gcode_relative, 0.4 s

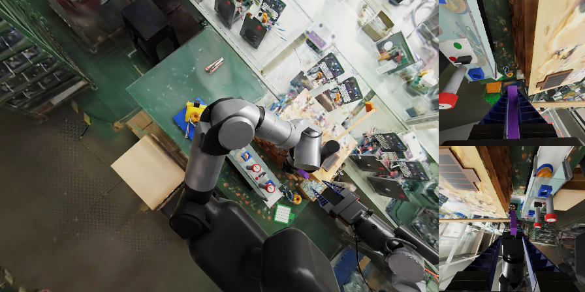R 363 -88 444, 17 69 -70, -98 7 -17, 48. L 382 -2 353, 14 -38 -91, 98 -9 19, 18. Camera 75 312 1058, 18 -4 -98, 71 -68 16

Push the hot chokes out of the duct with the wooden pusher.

T1 G91 G1 X0.0 Y0.0 Z0.0 A0.0 B0.0 C0.0 S46.7
T2 G91 G1 X0.6 Y-6.3 Z-0.1 A0.6 B0.5 C1.0 S0.0
